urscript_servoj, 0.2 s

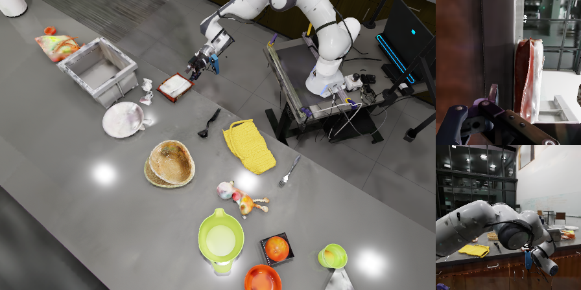R joints -56 59 28 -92 81 120 -57, 718 -196 28, 76 64 -11, 9 7 99, 88. Camera 809 853 1235, -11 -44 -89, -96 26 -2
servoj([-0.9773, 1.0339, 0.4950, -1.5996, 1.4188, 2.0961, -0.9865])
rq_move(0)

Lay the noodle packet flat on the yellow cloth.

servoj([-0.9304, 1.1018, 0.4984, -1.5063, 1.4414, 2.1278, -0.9807])
rq_move(115)
